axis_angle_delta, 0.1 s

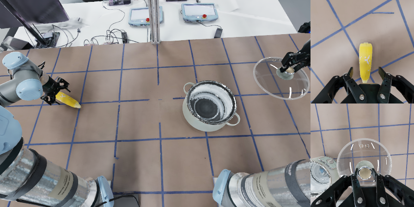R 545 -578 245, 0 0 -100, -6 -100 0, 46. L 561 543 65, -1 0 -100, 88 -47 -1, 85. Camera 160 -6 785, 42 3 -91, -3 -100 -5

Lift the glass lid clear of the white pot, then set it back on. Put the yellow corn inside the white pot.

right rotation: -0.60 -0.79 -0.07 0.1; gripper: 0.6
left position: 0.0 -0.3 -4.1; rotation: 0.00 0.01 -1.00 0.7; gripper: 7.4
